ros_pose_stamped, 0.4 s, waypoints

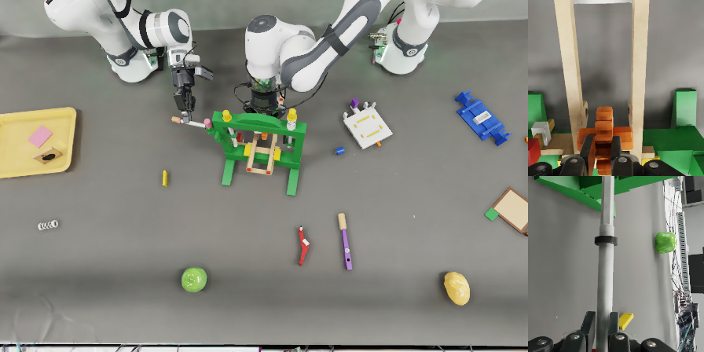R 286 -268 89, 90 5 -43, 43 -14 89, 12. L 341 7 140, 23 -2 -97, 15 99 2, 15. Camera 827 39 1061, -32 -4 -95, 0 100 -4
right_pose: {position: {x: 0.2858, y: -0.2684, z: 0.0892}, orientation: {x: 0.629, y: 0.563, z: 0.417, w: 0.337}}
right_gripper: {position: 0.0124}
left_pose: {position: {x: 0.3405, y: 0.0072, z: 0.1402}, orientation: {x: 0.076, y: 0.990, z: 0.000, w: 0.115}}
left_gripper: {position: 0.0146}

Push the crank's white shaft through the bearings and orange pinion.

right_pose: {position: {x: 0.2995, y: -0.2349, z: 0.0651}, orientation: {x: 0.594, y: 0.593, z: 0.430, w: 0.334}}
right_gripper: {position: 0.0000}
left_pose: {position: {x: 0.3405, y: 0.0073, z: 0.1401}, orientation: {x: 0.075, y: 0.990, z: 0.000, w: 0.115}}
left_gripper: {position: 0.0000}
